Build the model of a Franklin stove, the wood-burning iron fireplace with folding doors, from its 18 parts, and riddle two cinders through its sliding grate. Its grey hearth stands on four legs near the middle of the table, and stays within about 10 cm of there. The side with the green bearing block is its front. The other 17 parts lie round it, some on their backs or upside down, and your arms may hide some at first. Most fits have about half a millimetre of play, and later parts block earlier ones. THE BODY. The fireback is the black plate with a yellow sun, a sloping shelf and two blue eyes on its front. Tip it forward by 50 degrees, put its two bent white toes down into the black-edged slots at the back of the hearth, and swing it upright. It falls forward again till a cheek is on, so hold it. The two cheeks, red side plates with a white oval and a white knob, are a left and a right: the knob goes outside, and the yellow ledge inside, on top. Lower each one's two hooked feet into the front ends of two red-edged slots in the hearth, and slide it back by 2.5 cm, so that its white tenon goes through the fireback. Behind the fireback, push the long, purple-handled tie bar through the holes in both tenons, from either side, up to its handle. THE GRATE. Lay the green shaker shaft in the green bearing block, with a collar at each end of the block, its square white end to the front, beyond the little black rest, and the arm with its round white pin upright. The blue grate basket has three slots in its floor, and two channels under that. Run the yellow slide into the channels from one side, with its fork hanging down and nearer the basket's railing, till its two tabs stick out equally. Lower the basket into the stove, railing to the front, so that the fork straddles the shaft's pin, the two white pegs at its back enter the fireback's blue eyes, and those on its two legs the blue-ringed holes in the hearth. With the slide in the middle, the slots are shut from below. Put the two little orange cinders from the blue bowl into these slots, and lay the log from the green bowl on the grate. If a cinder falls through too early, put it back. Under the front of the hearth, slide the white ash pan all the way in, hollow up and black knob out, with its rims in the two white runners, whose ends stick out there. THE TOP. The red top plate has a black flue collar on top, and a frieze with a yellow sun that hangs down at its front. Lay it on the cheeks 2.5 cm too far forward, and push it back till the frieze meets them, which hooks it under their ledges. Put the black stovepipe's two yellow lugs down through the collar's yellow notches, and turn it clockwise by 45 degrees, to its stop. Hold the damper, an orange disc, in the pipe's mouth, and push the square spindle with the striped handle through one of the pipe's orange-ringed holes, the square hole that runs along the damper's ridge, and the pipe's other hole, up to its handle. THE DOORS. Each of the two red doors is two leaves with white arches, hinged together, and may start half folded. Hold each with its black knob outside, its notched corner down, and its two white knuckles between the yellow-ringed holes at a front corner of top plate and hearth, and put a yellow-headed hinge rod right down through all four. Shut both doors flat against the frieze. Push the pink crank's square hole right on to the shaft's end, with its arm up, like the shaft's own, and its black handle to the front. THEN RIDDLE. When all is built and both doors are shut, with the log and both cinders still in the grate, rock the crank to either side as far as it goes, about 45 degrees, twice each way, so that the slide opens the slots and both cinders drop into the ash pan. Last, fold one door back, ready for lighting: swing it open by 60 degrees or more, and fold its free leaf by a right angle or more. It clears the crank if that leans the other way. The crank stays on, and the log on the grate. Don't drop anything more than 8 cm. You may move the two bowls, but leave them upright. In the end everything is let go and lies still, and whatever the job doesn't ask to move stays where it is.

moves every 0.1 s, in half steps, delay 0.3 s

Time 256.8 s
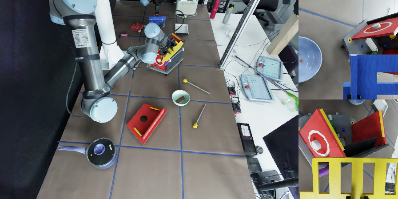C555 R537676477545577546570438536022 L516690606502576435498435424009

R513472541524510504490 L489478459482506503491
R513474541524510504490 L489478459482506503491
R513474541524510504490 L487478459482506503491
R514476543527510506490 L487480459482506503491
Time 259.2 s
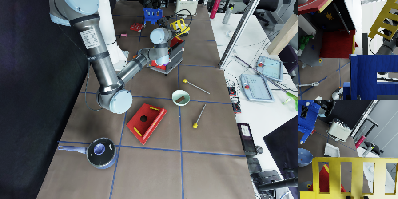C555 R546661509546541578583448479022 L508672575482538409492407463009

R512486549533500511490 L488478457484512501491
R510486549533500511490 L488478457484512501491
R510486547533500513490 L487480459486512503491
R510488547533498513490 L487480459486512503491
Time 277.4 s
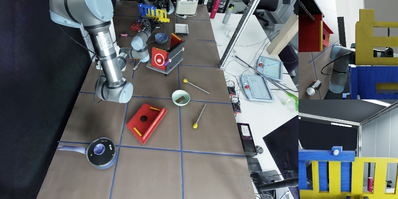C555 R514656546543495590590496456022 L503663558466518408490402484009

R483502507
R481502510
R479500510
R479500510
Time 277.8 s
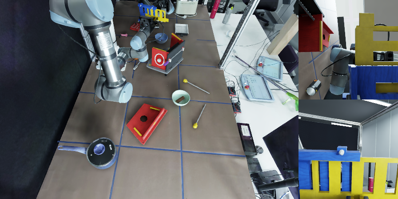C555 R512656546543495590590496456022 L503663558466518408490402484009

R479500510
R479502510
R481502510
R481502510
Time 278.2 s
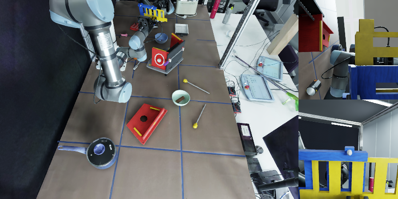C555 R509657548543495590590496456022 L503663558466518408490402484009

R481502510
R479502510
R479502510
R479502512
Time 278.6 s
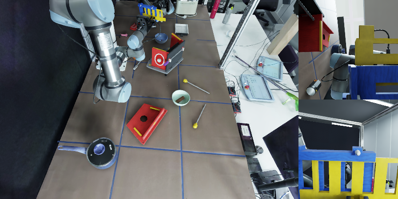C555 R507657549543495590590496456022 L503663558466518408490402484009

R479502510
R481502510
R481502510
R485502507
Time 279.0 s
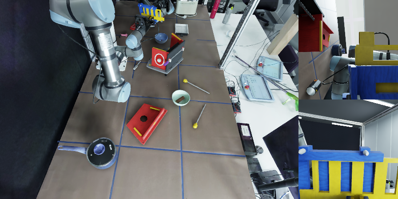C555 R504657550543495590590496456022 L503663558466518408490402484009

R485502507
R487500507
R487500507
R489500507
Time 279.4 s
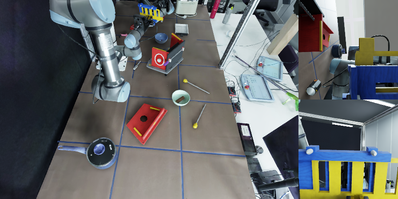C555 R502657551543495590590496456022 L503663558466518408490402484009

R489500507
R491500507
R490500505
R492500505
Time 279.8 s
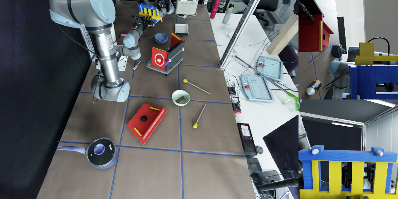C555 R500657552543495590590496456022 L503663558466518408490402484009

R492500505
R494500504
R494500504
R494500504
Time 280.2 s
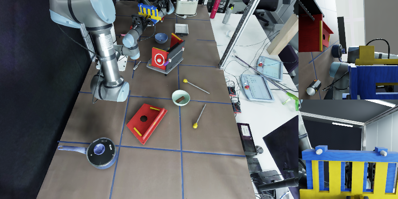C555 R499657553543495590590496456022 L503663558466518408490402484009

R494500504
R492500505
R492500505
R492500505
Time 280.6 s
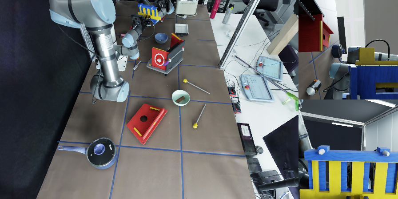C555 R498657553544495590590496456022 L503663558466518408490402484009

R492500505
R494500504
R494500504
R496500502
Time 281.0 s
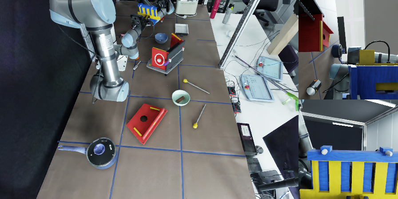C555 R497657554543495590590496456022 L503663558466518408490402484009

hold
hold
hold
hold
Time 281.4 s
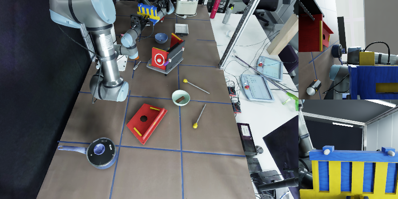C555 R496657554544495590590496456022 L503663558466518408490402484009

hold
R502500500500500500521
R502500500500500500521
R502500500500500500522
R502500500500500500522
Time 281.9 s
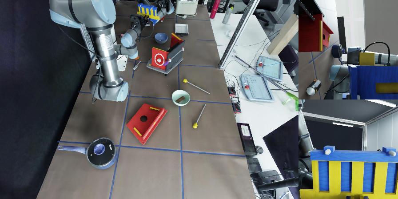C555 R496657554543495590590496456022 L503663558466518408490402484009

R502500500500500500518
hold
hold
hold
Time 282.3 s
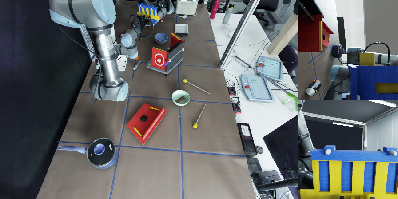C555 R496657554543495590590496456043 L504663558466518408490402484009

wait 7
R493500489
R488502479
R483502467
R481500465
R481500463
R479500462
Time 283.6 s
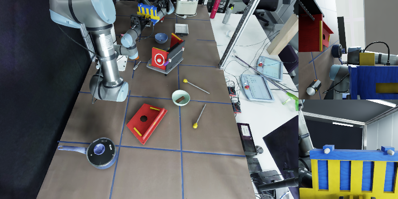C555 R496657553543495590590496456044 L503663558466518408490402484009

R483500469
R483500467498500500500
R483502465494500500500
R491506461488500501500
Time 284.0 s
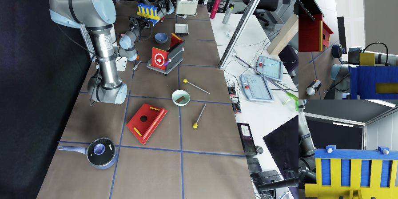C555 R494658549543495590590496456044 L503663558466518408490402484009

R497512458482500501500
R502516456478500500500
R506516455474500500500
R512518457474500502500
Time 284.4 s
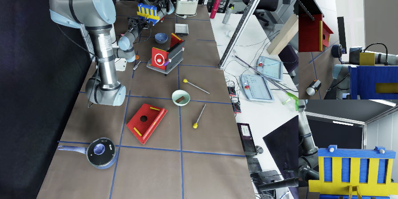C555 R492658545543497590590495456044 L503663558466518408490402484009

R514518457476500502500
R519520458478500504500
R519520458478500506500
R521522458478500506500
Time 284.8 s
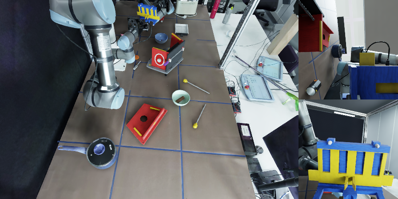C555 R493660540543506590590491457044 L503663558466518408490402484009

R521522458478500506500
R521522458478500506500
R521522460480500506500
R523522460481500508500
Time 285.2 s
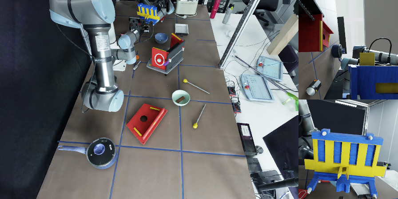C555 R495663535543516589590489458044 L503663558466518408490402484009

R523520460483500507500
R523522460483500507500 L502494498508492501492
R523522460483500507500 L504488496516486505492
R523522460483498507500 L511490489529478506492
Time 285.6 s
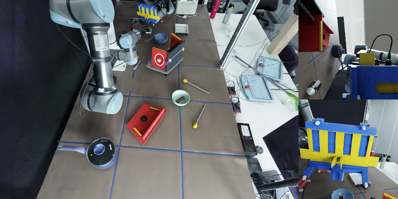C555 R498666530543524587590487459044 L503663558466518408490402484009

R523522462483498507500 L517496485539470505492
R525522462483500507500 L523506482547466504492
R525522462483500509500 L526516480552464504492
R525522462483500509500 L527524482554464504492
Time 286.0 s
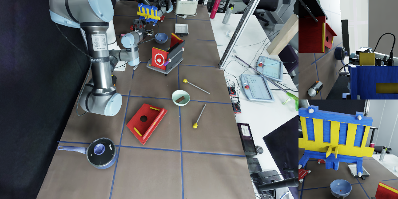C555 R500669525541532585591487461044 L504662557470523407492403478009

R523522460485500509500 L527532482554464504492
R518516470489500507500 L519526488542474503492
R518516470489500507500 L519530490542474501492
R518516470489500507500 L521530490542474501492
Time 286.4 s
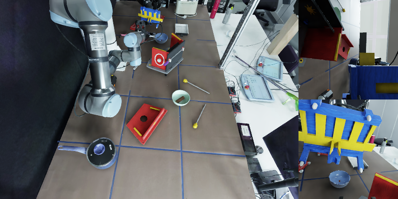C555 R503671521540539583591487462044 L507662555482539410498408461009

R519518466487500507500 L523534488546470502492
R521520464487500507500 L525536490548468502492
R518516470488500505500 L519528490540474503492
R516514473490500505500 L517528493538474503492
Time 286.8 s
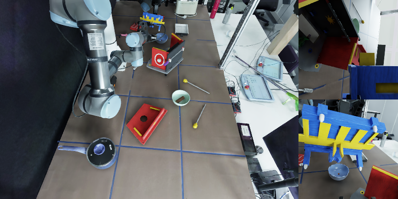C555 R506674517539545581592488462044 L510666553493558419505419442009

R516514475490500505500 L516526495536476503492
R514512475490500505500 L516524495532476503492
R514514475491500507500 L514522495530476504492
R514514477491500507500 L514522495528478504492
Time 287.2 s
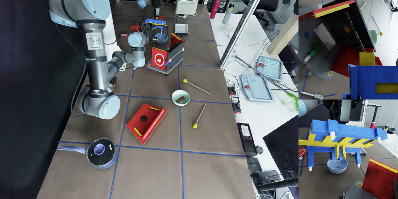C555 R508676514537550578592489463044 L513670552502571430514431430009

R514514477492500505500 L513520493526478504492
R512512479492500505500 L511518493524480504492
R512512481494500504500 L509516493522482504492
R511512483494500504500 L510514495520482504492
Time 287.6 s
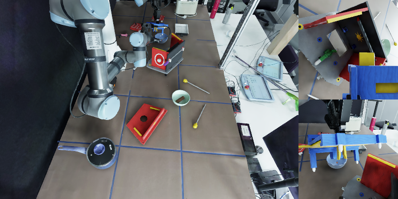C555 R509677511536553576593489464044 L515673551507580441523441423009

R511512483494500502500 L508514495518484504492
R509510485494500502500 L508512495516486503492
R509510485 L506512496514486503492
R507510487494500502500 L506510496512488503492
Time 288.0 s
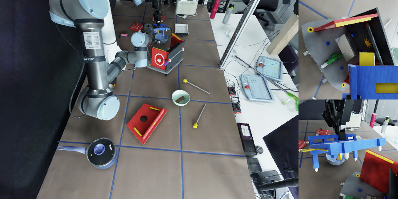C555 R511679509535556575593490464044 L517676550510586449530449419009

R505508490 L504508496510490503492
R505508490 L504508496508490503492
R505506492 L504508496508492503492
R505506492 L504508496508492501492
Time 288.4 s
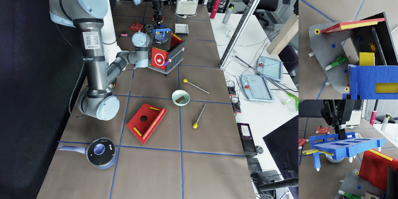C555 R512680507534558574593490464044 L518677550512589456535454418009

R505506492496502502500 L504508496506492501492
R505506492 L504508496506492501492
R505506492 L504508496506492501492
R505504492 L504508496506492503492
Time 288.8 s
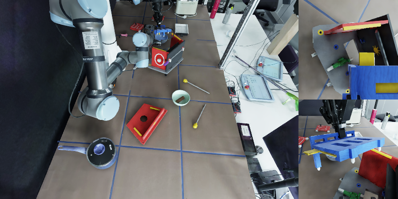C555 R512680506534559573593490464044 L518678550513590459539458418009

R503504492 L504508496506494503492
R503504492498500502500 L504508496506494503492
R503504492 L502508498506494503492
R503506492 L502508498506492501492
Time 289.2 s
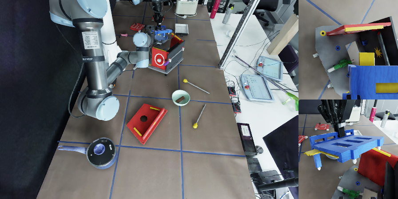C555 R513681505534560572593491464044 L519678549513591462542460418009

R505506492496500502500 L502508498506492501492
R503504494 L502506498506494501492
R504504496 L502504498
L500504498
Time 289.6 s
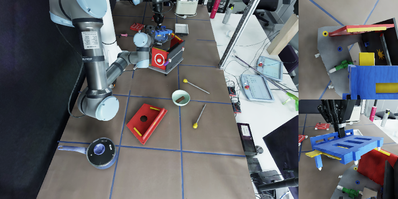C555 R513681505534560572593491464044 L520679549513593465544462419009

hold
hold
hold
R505504490498500500500 L505510494508490503492
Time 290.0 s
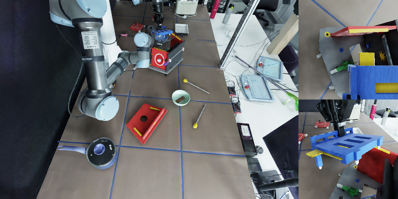C555 R514682504533562571593491464044 L520680549514593467546464419009

R510510481494500502500 L509518489514480505492
R516516473492500505500 L515526485523472508492
R519522466489500507500 L517532483527466510492
R521526462489500507500 L517536483529464510492
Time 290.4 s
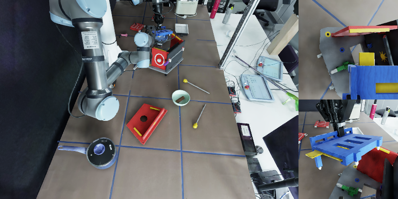C555 R514682504533562571593491464044 L520680548514594468547466419009

R523526462489500507500 L515538483531464509492
R523526462489500507500 L513540483531464509492
R523526462489500507500 L511542485531466509492
R523526462489500507500 L507544487531470507492
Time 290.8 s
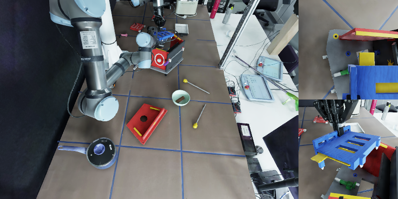C555 R516684501532565569593492465044 L522684547513597478557474422009

R523526462489502507500 L505544492529472508492
R523526460489502507500 L503546494522480504492
R523526460489502507500 L502546496514486503492
R523526460489502507500 L502546498508492501492
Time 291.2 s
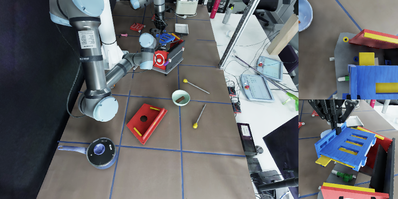C555 R518687496530569566593493465044 L523689545512599493569487429009

R523526460488502505500 L502548500504496502492
R523526460488502505500 L502548500
R523524462488502505500 L500550502
R523524462488502505500 L500552502
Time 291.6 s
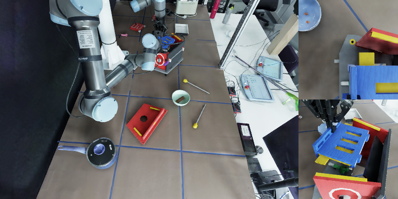C555 R521690491528573562593494465044 L523695544510599503575495434009

R523524462489500507500 L500552502502498500492
R523526460491502507500 L500552502
R523526460491502507500 L502550502
R521526460490502505500 L502550502
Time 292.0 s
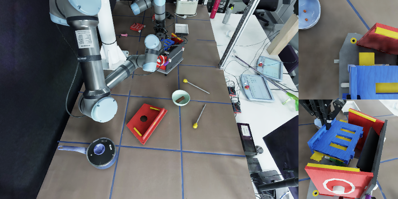C555 R524693486527577558593494464044 L523700544509599504576495435009

R521526460490502505500 L502550502
R521526460490502505500 L502550502
R523526460490502505500 L504550500
R518520470492502503500 L504540500
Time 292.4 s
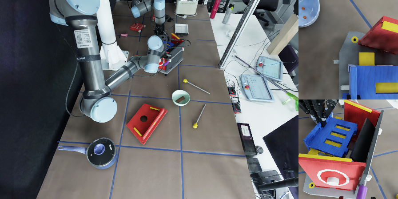C555 R527695482526580555593495464044 L523705544509599504576496435009

R518520470492502503500 L512534495
R517520468492502503500 L517530489
R519522466490502505500 L525522482
R519522462490504505500 L530516475
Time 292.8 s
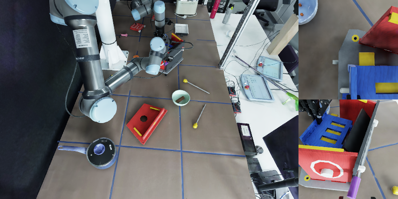C555 R529698477524582551593495463044 L524712543509599505576496435009

R521524462490504505500 L536508471
R521524460490504505500 L540504471
R521524460490504505500 L540502469
R521526460490504503500 L540502469
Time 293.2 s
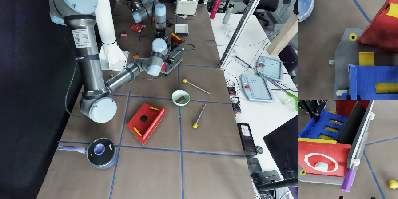C555 R531701473524585548593495463044 L526715542509599505576496435009

R521526460490504503500 L536508473
R523526460490504503500 L532516477
R523526460490504503500 L523520484
R523524460490506505500 L517522491
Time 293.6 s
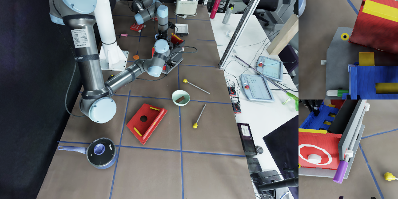C555 R534703469523587544592495461044 L530716538509599505576496435009

R523524460490506505500 L512522495
R521524460490506505500 L508522497
R521524460490506505500 L504516498
R521526460490506505500 L502512500
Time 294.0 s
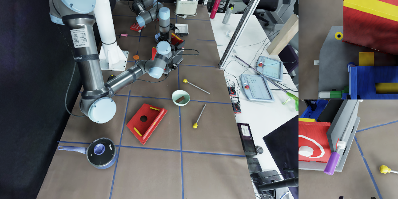C555 R537706464523589540591495460044 L533718536509599505576496435009

R521526460490508503500 L500508500
R523526460490508503500 L500506502
R523524460490508503500 L502504502
R523524458490508503500 L502504504
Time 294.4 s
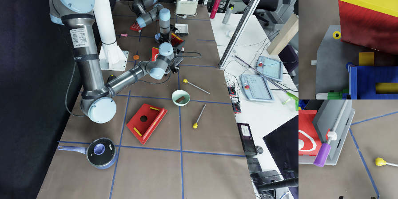C555 R539709459522591536591495458044 L533720535509599505576496435009

R523524458490508505500 L502502504
R523524458490508505500
R523524460490508505500
R523524460490510505500
